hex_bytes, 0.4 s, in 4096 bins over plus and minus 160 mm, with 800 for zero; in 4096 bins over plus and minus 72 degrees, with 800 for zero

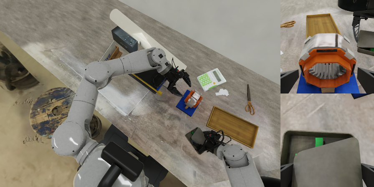R 345 933 63, -28 86 42, 83 0 55, 80. L 260 822 319, 71 47 -53, -60 1 -80, 84. Camera 954, 0 94 34, 100 0 0

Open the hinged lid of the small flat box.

8268137C08C57FE8723A5800800800800800800101
